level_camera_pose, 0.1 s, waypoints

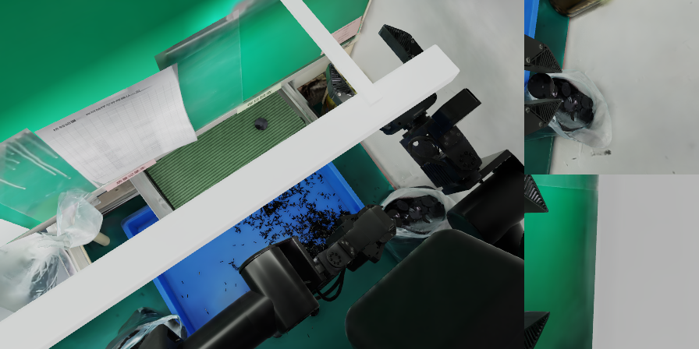R 136 604 412, -60 -14 79, 80 -5 60, 103. L 253 921 197, 62 60 50, 64 -2 -77, 31. Camera 1214, 0 95 30, 100 0 0
R534651353440486579580495560103 L563730299562560550564498423031

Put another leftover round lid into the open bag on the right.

L583737305566560545556499417025
